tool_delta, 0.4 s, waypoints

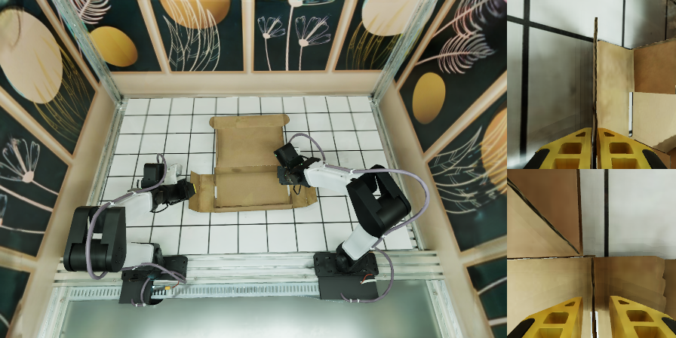R 140 911 484, -2 89 46, 100 0 4, 19. L -211 915 422, 51 74 44, 81 -59 4, 1. Camera 951, 1 87 49, 100 -1 0

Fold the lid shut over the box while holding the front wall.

R504501451501499500501 L500500500500500500499
